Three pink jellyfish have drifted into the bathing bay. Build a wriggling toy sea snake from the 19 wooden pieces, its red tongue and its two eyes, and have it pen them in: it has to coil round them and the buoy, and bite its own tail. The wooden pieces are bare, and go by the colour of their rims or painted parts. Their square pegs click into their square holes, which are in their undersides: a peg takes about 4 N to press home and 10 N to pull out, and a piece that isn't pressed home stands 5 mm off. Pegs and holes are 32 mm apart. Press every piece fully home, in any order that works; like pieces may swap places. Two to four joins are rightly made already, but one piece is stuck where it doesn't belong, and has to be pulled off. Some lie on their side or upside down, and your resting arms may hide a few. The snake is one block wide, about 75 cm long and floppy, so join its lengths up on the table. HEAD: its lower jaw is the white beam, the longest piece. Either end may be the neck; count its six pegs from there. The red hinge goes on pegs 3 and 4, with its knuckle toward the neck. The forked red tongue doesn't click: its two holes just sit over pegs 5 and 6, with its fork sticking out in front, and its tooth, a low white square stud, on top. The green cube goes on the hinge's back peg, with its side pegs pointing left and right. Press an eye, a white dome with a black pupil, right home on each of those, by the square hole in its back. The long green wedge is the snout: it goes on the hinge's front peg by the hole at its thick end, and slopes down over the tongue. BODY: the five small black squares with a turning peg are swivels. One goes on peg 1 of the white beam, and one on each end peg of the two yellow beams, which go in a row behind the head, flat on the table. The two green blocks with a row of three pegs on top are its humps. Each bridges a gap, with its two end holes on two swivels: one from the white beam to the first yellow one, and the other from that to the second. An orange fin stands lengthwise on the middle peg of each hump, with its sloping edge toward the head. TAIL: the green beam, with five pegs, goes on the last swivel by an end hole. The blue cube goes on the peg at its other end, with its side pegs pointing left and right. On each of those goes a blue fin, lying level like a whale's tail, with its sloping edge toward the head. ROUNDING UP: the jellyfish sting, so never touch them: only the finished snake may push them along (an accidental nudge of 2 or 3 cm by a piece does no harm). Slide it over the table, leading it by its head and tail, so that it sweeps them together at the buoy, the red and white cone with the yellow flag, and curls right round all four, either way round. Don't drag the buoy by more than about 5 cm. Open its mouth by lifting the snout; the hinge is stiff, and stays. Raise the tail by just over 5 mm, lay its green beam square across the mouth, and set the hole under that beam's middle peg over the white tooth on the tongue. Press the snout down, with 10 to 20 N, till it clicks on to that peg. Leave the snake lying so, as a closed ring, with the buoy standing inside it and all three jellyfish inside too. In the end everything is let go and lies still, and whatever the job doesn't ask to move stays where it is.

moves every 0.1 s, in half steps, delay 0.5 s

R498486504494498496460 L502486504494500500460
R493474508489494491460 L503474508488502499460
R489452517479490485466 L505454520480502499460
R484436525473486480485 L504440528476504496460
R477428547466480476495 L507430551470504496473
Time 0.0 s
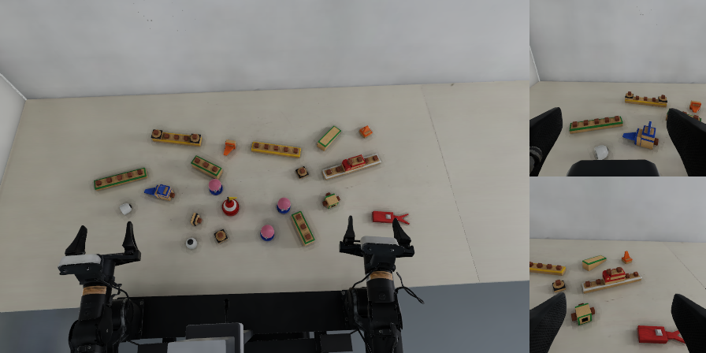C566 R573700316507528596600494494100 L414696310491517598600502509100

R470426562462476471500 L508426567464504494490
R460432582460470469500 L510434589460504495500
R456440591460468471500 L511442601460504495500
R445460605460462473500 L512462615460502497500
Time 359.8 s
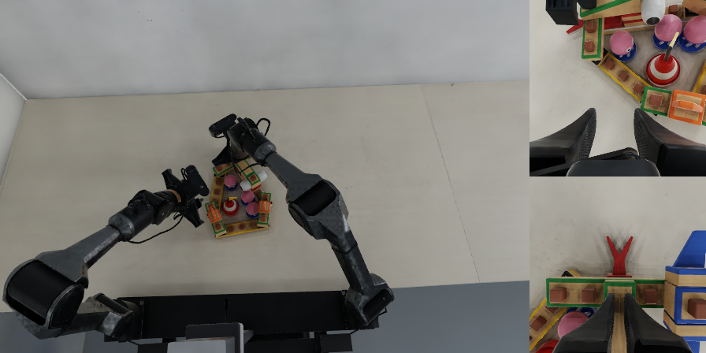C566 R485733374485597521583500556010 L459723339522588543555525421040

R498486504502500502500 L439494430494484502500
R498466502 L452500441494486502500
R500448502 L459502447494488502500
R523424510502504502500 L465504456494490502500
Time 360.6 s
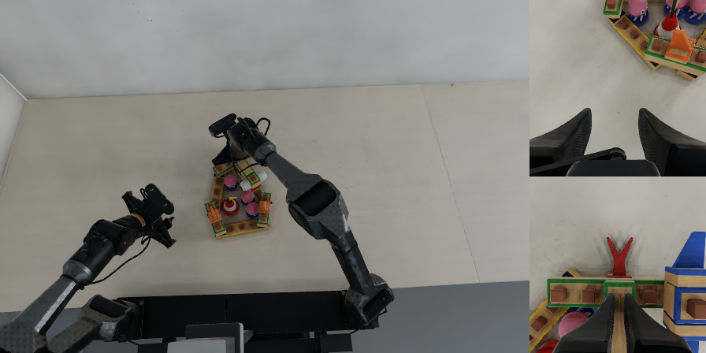C566 R484732374485597521583501556010 L441715323517587547569524431045

R649466524517528513500 L497508492
R646472508519528513500 L495508492
R643474495519528511500 L496508494
R625478486519524509500 L496506494
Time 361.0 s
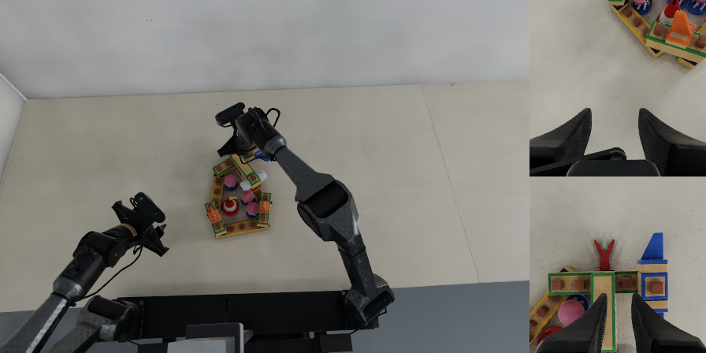C566 R493720377485596525586501551032 L437714318515587547572523434045

R609482481518522507500 L498504496
R586484480516516507500 L500504498
R571486481514514505500
R555488484512512505500
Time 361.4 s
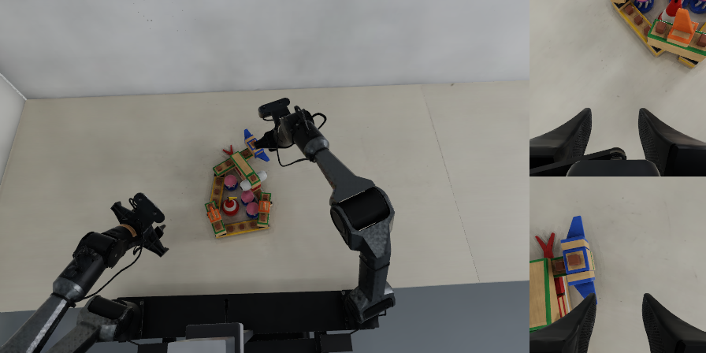C566 R519716379485592535594502535044 L436715318514587547572523435045

R545488485510510503500
R529490492508506503500
R514490497506504502500
R506488502
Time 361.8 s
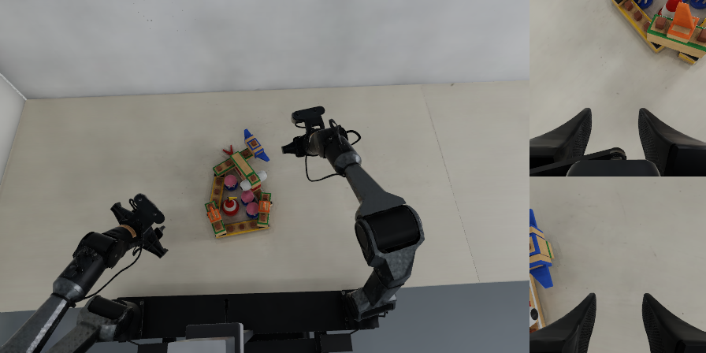C566 R538715375487588545597503523044 L436715317513588546572523435045

R504488502
R504490502
R504488502
R504492502
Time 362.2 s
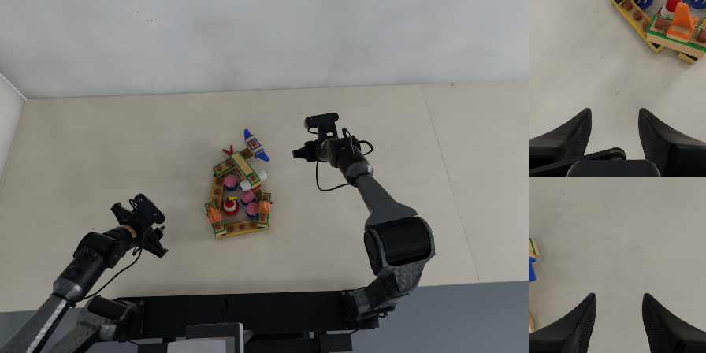C566 R543715372488587548598503519044 L436715317514588546572523434045

R502496500
hold
hold
hold
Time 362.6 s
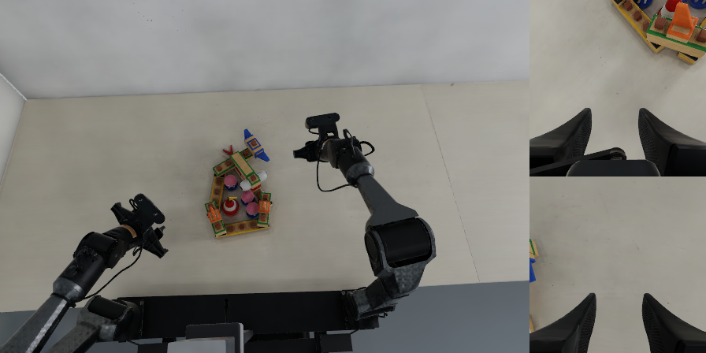C566 R543714372488587549598503519044 L436715317514588546572523434045

hold
hold
hold
hold
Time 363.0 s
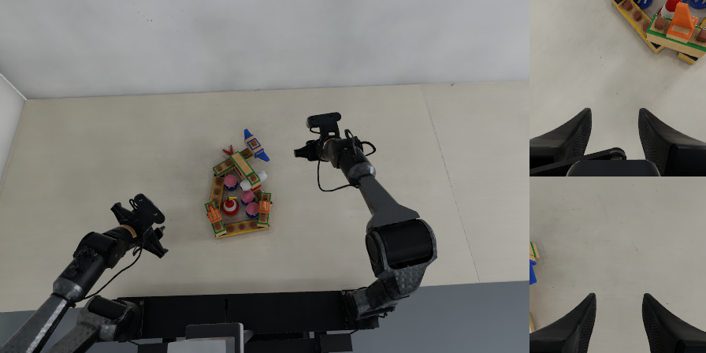C566 R544714373488586549598503518044 L436715317514588546572523434045

hold
hold
hold
hold
